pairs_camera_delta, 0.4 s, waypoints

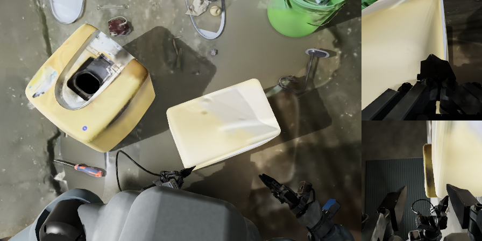R 266 181 1104, -75 -64 13, 0 21 98, 50. L 44 160 1176, 80 -47 36, 49 87 6, 0. Camera 1443, 0 -21 -98

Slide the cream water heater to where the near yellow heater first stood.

R: position x=+0 y=+0 z=+0 rotation rx=+0.0 ry=+0.1 rz=-0.1 grip=-1 | L: position x=-16 y=-34 z=-4 rotation rx=+2.2 ry=-0.1 rz=-3.6
